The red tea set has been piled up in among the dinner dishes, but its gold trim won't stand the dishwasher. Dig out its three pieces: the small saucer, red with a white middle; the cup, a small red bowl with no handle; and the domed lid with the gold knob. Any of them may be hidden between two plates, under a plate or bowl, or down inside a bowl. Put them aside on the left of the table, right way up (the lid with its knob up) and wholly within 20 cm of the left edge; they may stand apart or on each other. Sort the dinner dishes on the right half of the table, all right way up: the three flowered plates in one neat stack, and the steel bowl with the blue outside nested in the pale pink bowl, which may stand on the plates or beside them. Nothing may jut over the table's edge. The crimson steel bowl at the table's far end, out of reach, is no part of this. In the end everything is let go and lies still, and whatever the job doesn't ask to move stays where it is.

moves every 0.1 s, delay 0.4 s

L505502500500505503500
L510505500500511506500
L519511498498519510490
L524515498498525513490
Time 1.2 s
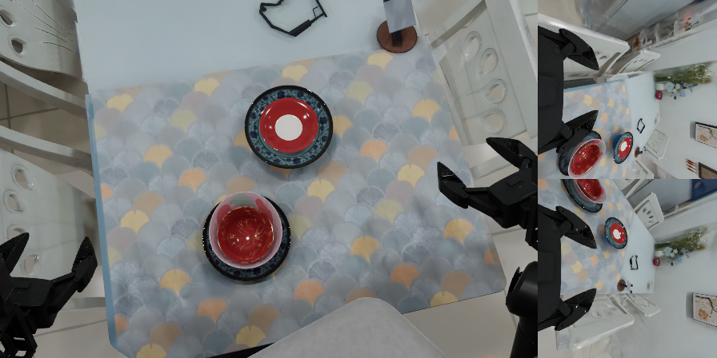C576 R580715317464557574590500544092e590707199 L416715283506558582600499493093e448706168

L528517497498529515485
L528519496497530516489e458474482
L528519496497530516487e454474490
L527518497497530516491
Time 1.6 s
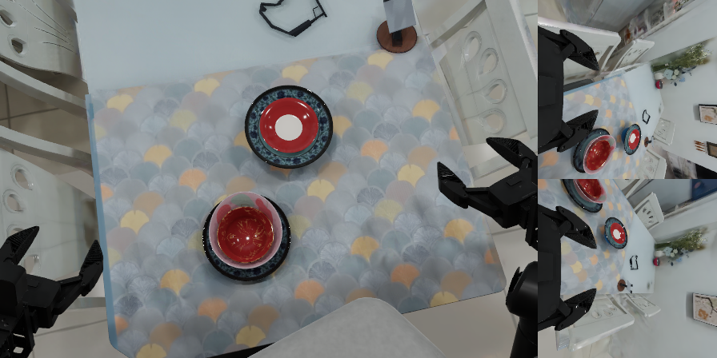C576 R580715317464557574590500544092e590707199 L421717283516558580596512473089e443703163

L527518497497530516487
L527517497498530516490
L528516498499530516486
L528515498499530516490
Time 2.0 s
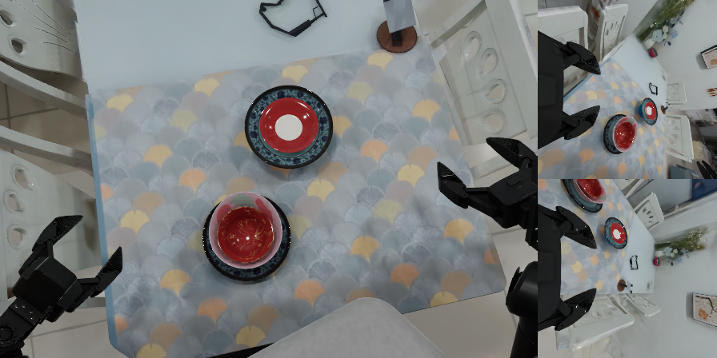C576 R580715317464557574590500544092e590707199 L433722283534565568570531436073e428693157

L528515498498531517487
L527515499498531517491
L527514499499530516487
L526514499499530516490
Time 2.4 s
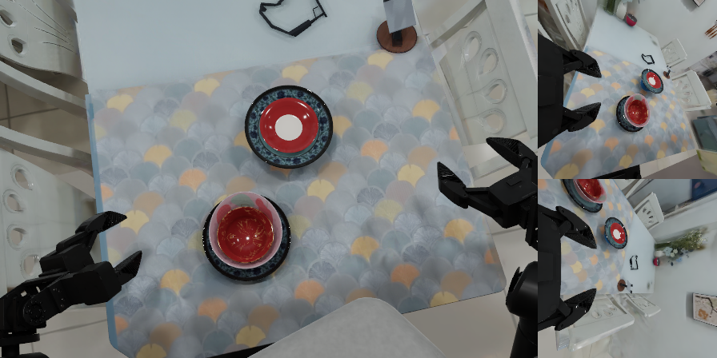C576 R580715317464557574590500544092e590707199 L445729282543576550527541413059e411685164

L527514499498531516486
L527513501499530516490
L529512502500530516487
L530512501499530515491
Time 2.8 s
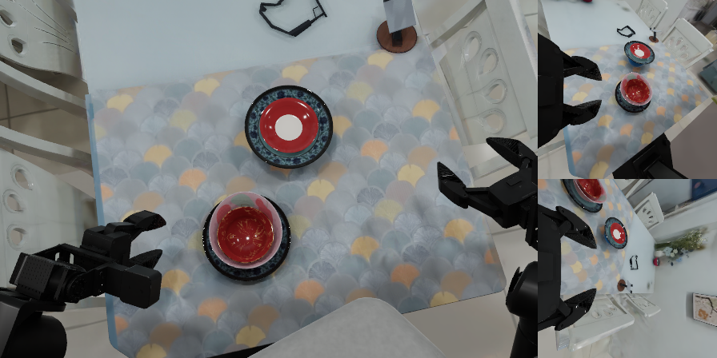C576 R580715317464557574590500544092e590707199 L456735281540587529477541411045e400679181

L530512502499529514487
L528512503499529514491
L522508502500522511491e513500540
L516505502500515508494e506493530
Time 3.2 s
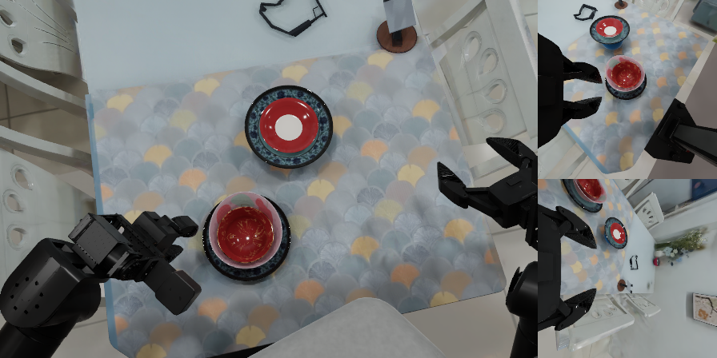C576 R580715317464557574590500544092e590707199 L466740280527596512433527431030e402683200

L506503500500508504500
L502502500
hold
hold
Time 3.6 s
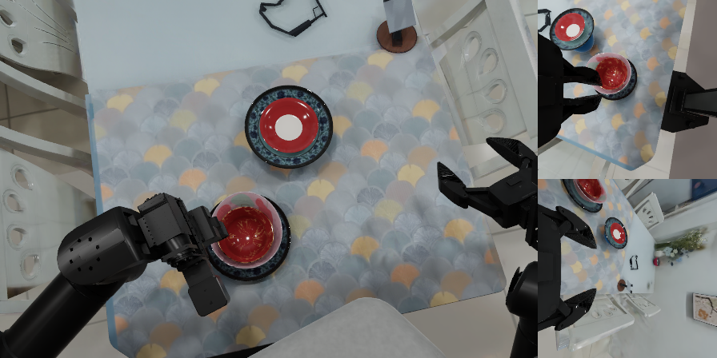C576 R580715317464557574590500544092e590707199 L476744281512599504409513460019e409687216

hold
L502508500
L503515499
L505524496
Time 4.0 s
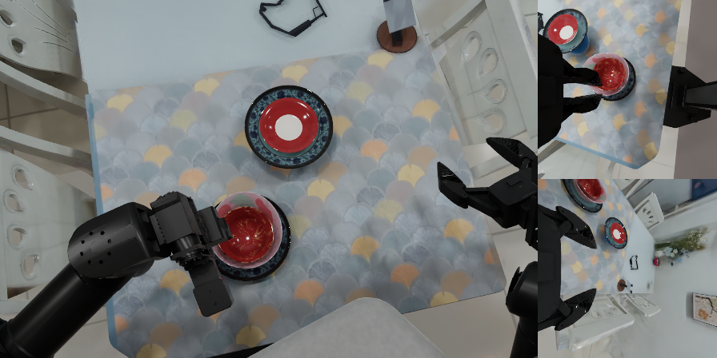C576 R580715317464557574590500544092e590707199 L477745281510599504407511464017e410686219

L506529496e502502501
L505524496e501499503
L501516498
L499508500500499501484
L500504499499499501484
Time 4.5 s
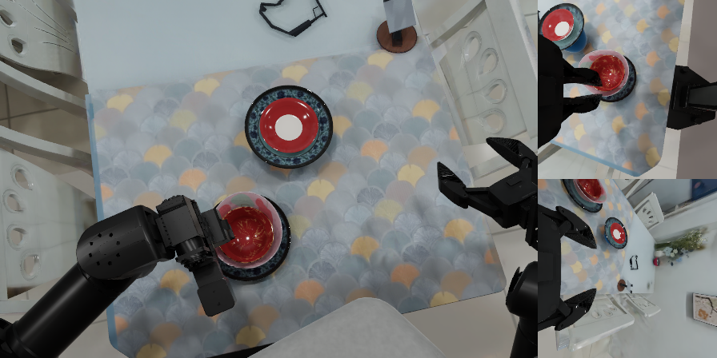C576 R580715317464557574590500544092e590707199 L478752281510599505407511464017e411687219

L501502498499500500491
L500502498499500500494
L500498498501500495494
L500493498504500490494
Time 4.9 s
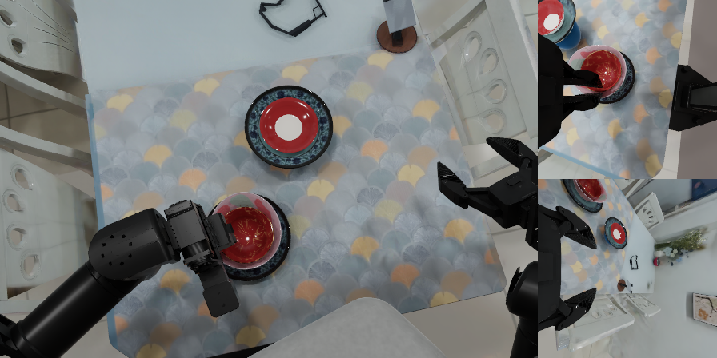C576 R580715317464557574590500544092e590707199 L479757281510599505407511464009e411687219

L498484499506500486494
L498477499506500483495
L496464501505499488500
L496455501503499494500
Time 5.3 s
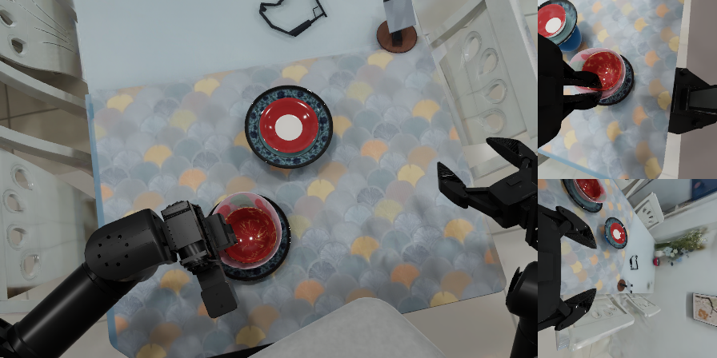C576 R580715317464557574590500544092e590707199 L480756281516599506408517464006e409686218

L500458502503500496496
L498468504503500497496
L498483502
L499494502
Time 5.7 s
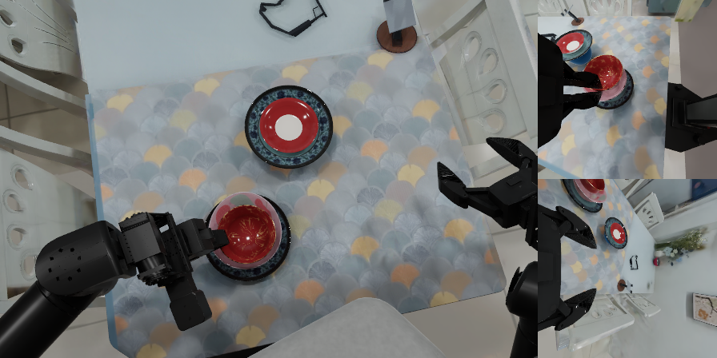C576 R580715317464557574590500544092e590707199 L480745280534593512413536466005e401680210

L500498501
hold
hold
hold
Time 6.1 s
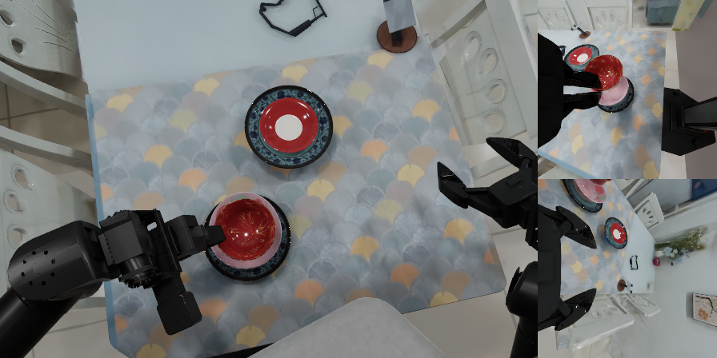C576 R580715317464557574590500544092e591707198 L480735280538591514415540467005e398676209

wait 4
R493503496501496497500 L491499508500497501496
R486506492502491494500 L482498516499495501496
R474514484502484489491 L465498531499491502496
R466518478503479485491e534478472 L453498541500488503496
R460522473502476484485e543473475 L446498547500487503496
R458523471502474483489 L446499547499487503496
R457523471503474482486 L446500548499486503496
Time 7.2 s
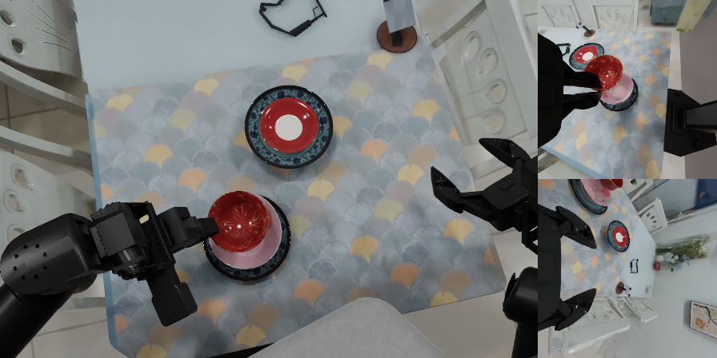C576 R576716316461557572585493552092e593705195 L475734285536592516416540462005e397675210

R456524471503474482490 L448501548499486503496
R455522471503473483486 L448507547499487503496
R455521472504473483490 L449512546499487503496
R456520473504474483487 L454527541498488502496
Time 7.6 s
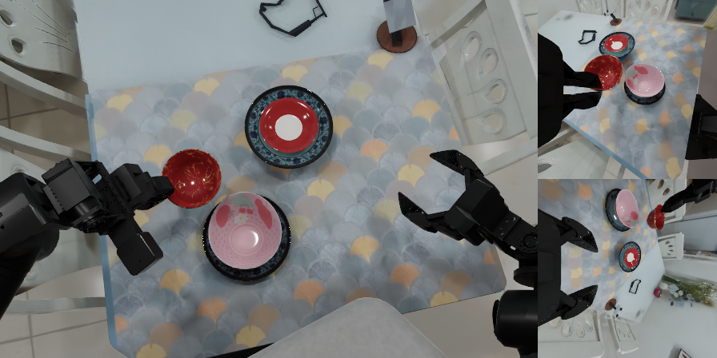C576 R558724305453565559554469578075e610695189 L451733306528594521424535445005e398672217

R455520472504473483491 L459538537499489502496
R454519473504473483487 L472548523498492501496
R455519474504473482490 L485551513498496500496
R455519475505473483486 L495540504
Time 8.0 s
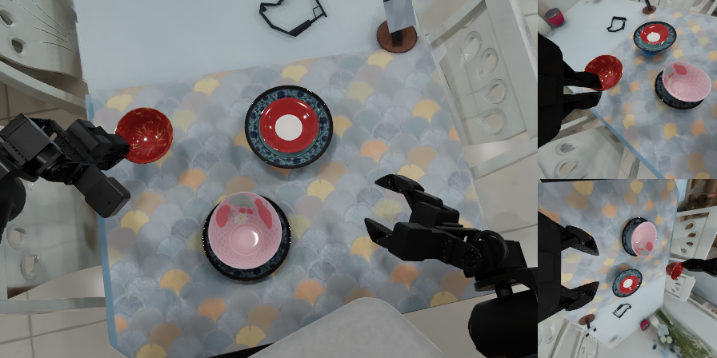C576 R543732296451574546517456588062e622689198 L432737323520595524433532433005e402672226

R455519475505473484490e467524532 L499527499
R456518476504475484487e461525526 L500512500500500500520
R458516479504477485491 L500505499500500500520
R468511485504482489491 L501502499500500500516
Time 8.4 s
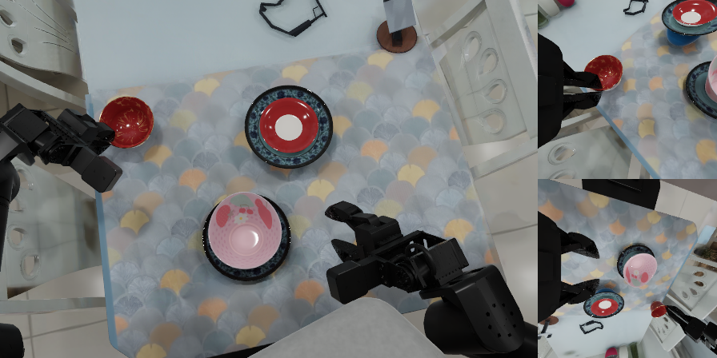C576 R526740285457584533471452583048e622692218 L422755332517595525440530426005e410673237

R478508490503488493495 L500502498499500500506
R489504495501494496500 L500503497
R495501499 L500502498
R499499501
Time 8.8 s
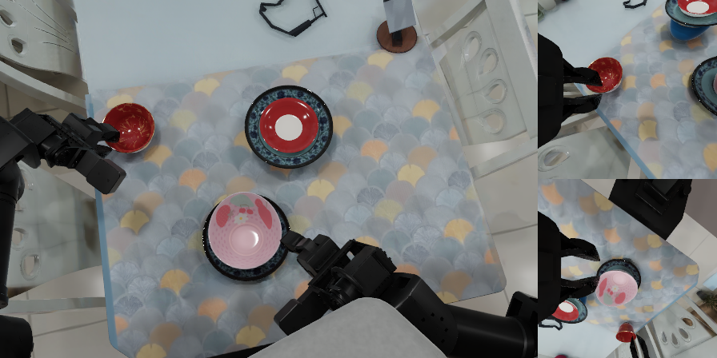C576 R510747276468591525435459564035e609701229 L422759333517595525440530426020e412673239

hold
hold
hold
hold
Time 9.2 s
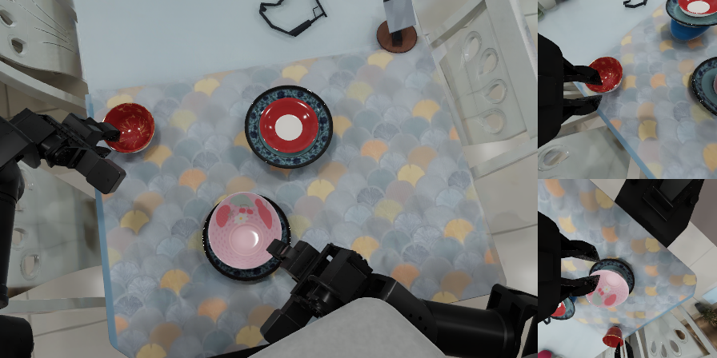C576 R506749274470592524428462558031e604703233 L422759333517595525440530426023e412673238

hold
R492510502 L498490497
R486520504 L496479494
R488523504 L493462497
R492521504 L492450500
R497512503500500500468 L494454504
R500505501500500500468 L495465506
R500501500500500500478 L497483503
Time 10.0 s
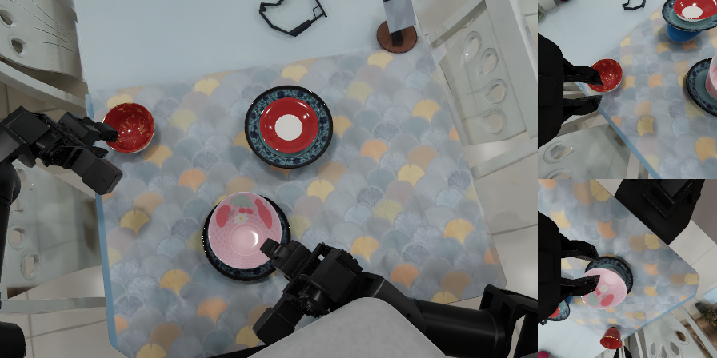C576 R502753275470592524428462557031e601704233 L421754331517596523440529426023e409672237

L498493502
R500491500 L498499501
R500481500 L498499501
R498473503
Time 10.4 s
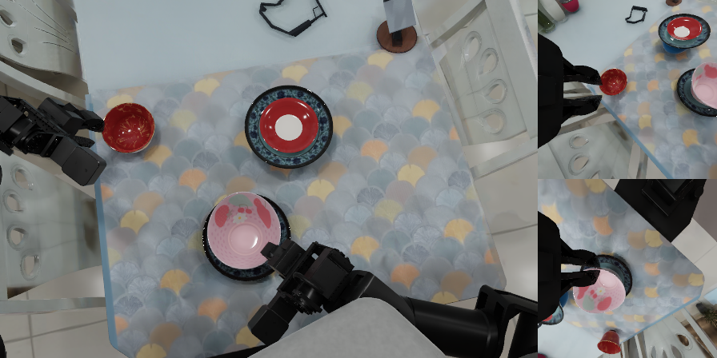C576 R500757276470592524428461557004e600704233 L420739331517596524440529426023e405669234

R497472504
R498482504
R498492504
R499497503
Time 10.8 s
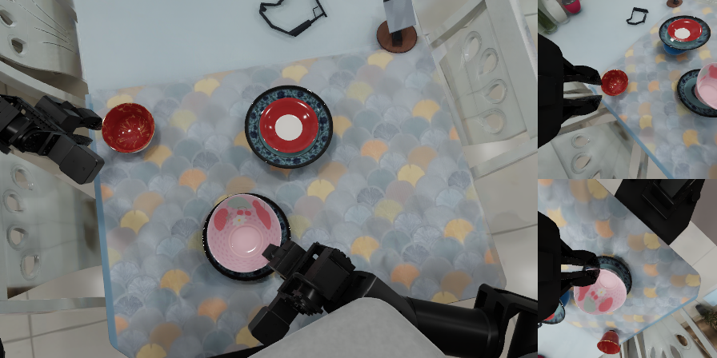C576 R501754275471593523427463558003e599704233 L419738331517596524440529426023e405669234

R499498503
R499498502
R499498502
R499498502
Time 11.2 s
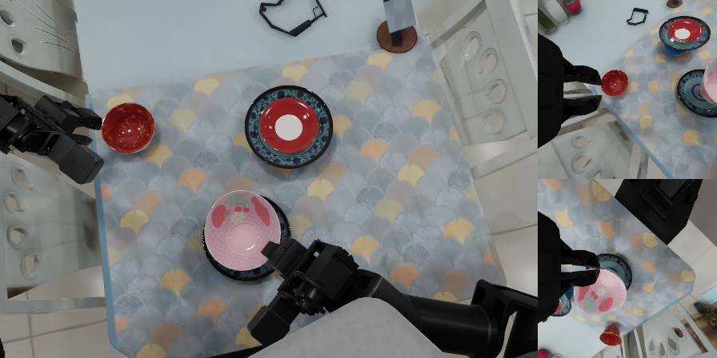C576 R501748275471593524427462557003e599704234 L419738331517596524440529426023e405669234

R499498502
hold
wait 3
R507493506
R514486513
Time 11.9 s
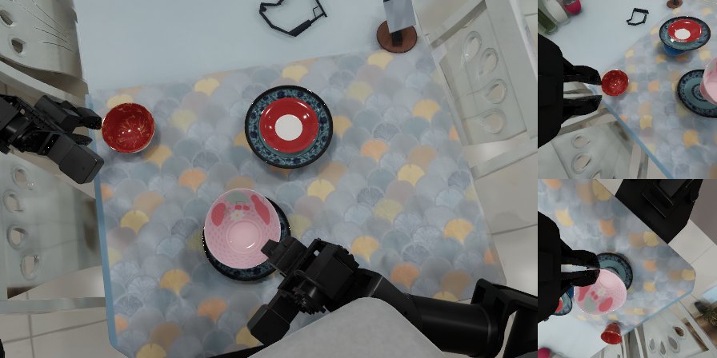C576 R501748276470592524428462557003e599704235 L419738331517596524440530426023e405669234

R529476527 L512501499501500500500
R538469535 L524502498502500499500
R545466544 L546506495503501496500
R547468546 L559507493505501495500
R550474549501501499497 L569508492505502495500
R552478550e540456513 L571508491505502495500
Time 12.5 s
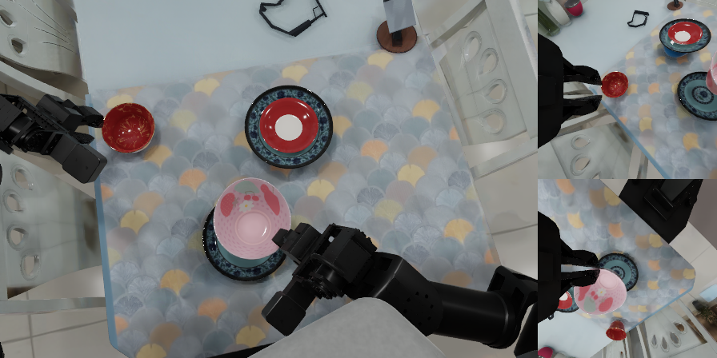C576 R508741282469593522427462557003e605700239 L422737332517595526441531426023e405670233

R555488552e537457507 L574507493505501494500
R556495552501502498497 L573507492505501494500
R556508550499503498497 L574507491505502493500
R555517549 L574509490504502493500
